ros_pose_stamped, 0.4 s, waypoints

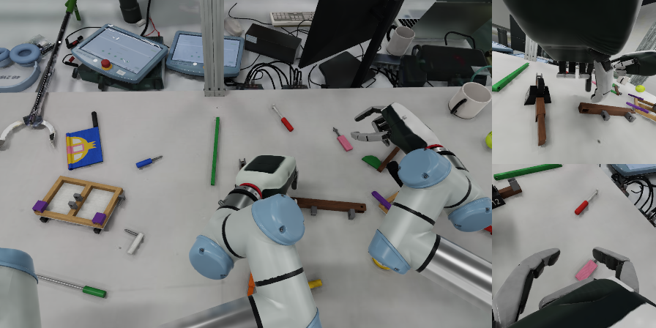R 717 -376 122, 34 68 -65, 90 -43 3, 46, tips 28 101 207, 30 160 208, 11 102 144, -14 105 142, -31 108 141. L 547 -191 62, -5 -49 -87, 99 -13 2, 29, tips -29 99 210, -32 142 212, -15 98 148, 10 103 143, 26 109 140. Camera 189 -13 804, 52 -6 -85, -5 -100 4
right_pose: {position: {x: 0.7169, y: -0.3762, z: 0.1223}, orientation: {x: -0.765, y: -0.490, z: -0.360, w: 0.213}}
right_gripper: {position: 0.0459}
right_thumb: {thumb_x: 0.0284, thumb_y: 0.1014, thumb_z: 0.2072}
right_index: {index_x: 0.0305, index_y: 0.1597, index_z: 0.2078}
right_middle: {middle_x: 0.0110, middle_y: 0.1023, middle_z: 0.1442}
right_ring: {ring_x: -0.0140, ring_y: 0.1046, ring_z: 0.1421}
right_little: {little_x: -0.0314, little_y: 0.1079, little_z: 0.1412}
left_pose: {position: {x: 0.5474, y: -0.1911, z: 0.0619}, orientation: {x: 0.728, y: 0.636, z: -0.187, w: 0.175}}
left_gripper: {position: 0.0288}
left_thumb: {thumb_x: -0.0290, thumb_y: 0.0993, thumb_z: 0.2105}
left_index: {index_x: -0.0318, index_y: 0.1417, index_z: 0.2121}
left_middle: {middle_x: -0.0145, middle_y: 0.0979, middle_z: 0.1479}
left_ring: {ring_x: 0.0097, ring_y: 0.1033, ring_z: 0.1432}
left_little: {little_x: 0.0264, little_y: 0.1086, little_z: 0.1405}

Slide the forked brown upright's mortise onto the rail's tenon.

right_pose: {position: {x: 0.7168, y: -0.3762, z: 0.1222}, orientation: {x: -0.765, y: -0.490, z: -0.360, w: 0.214}}
right_gripper: {position: 0.0530}
right_thumb: {thumb_x: 0.0283, thumb_y: 0.1018, thumb_z: 0.2070}
right_index: {index_x: 0.0304, index_y: 0.1591, index_z: 0.2077}
left_pose: {position: {x: 0.5459, y: -0.2123, z: 0.0135}, orientation: {x: 0.729, y: 0.634, z: -0.192, w: 0.172}}
left_gripper: {position: 0.0358}
left_thumb: {thumb_x: -0.0290, thumb_y: 0.0994, thumb_z: 0.2104}
left_index: {index_x: -0.0318, index_y: 0.1415, index_z: 0.2121}
left_ring: {ring_x: 0.0097, ring_y: 0.1033, ring_z: 0.1431}
